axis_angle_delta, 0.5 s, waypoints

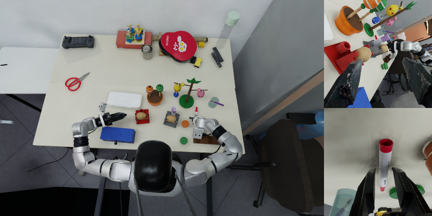R 302 -198 18, 34 -2 -94, 7 100 0, 25. L 267 195 161, 43 -89 -17, -39 -35 85, 58. Camera -5 -18 1004, 35 2 -94, 6 -100 0

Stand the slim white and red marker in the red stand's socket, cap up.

right position: 0.0 0.0 -0.1; rotation: 0.39 0.78 -0.48 0.4; gripper: 0.0
left rotation: 0.27 -0.96 0.00 0.1; gripper: 5.8
